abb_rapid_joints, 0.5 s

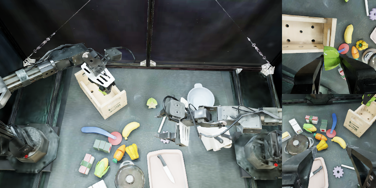R joints -6 -18 32 3 20 -3, 32 -34 250, 5 81 -58, 100 -7 0, 58. L joints 39 -4 13 -12 72 -7, 194 165 195, -6 -23 -97, -67 -71 21, 25. Camera -238 18 1021, 45 1 -89, 3 -100 0
T_ROB_R: MoveAbsJ [-5.8,-17.5,32.0,3.3,20.1,-3.1], vmax, fine, tool0;
T_ROB_R: g_MoveTo 58.0;
T_ROB_L: MoveAbsJ [38.6,-4.2,12.9,-11.5,72.1,-6.6], vmax, fine, tool0;
T_ROB_L: g_MoveTo 25.3;

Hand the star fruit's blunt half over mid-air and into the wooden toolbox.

T_ROB_R: g_MoveTo 58.3;
T_ROB_L: MoveAbsJ [42.1,1.7,7.3,-4.7,77.2,0.6], vmax, fine, tool0;
T_ROB_L: g_MoveTo 0.0;
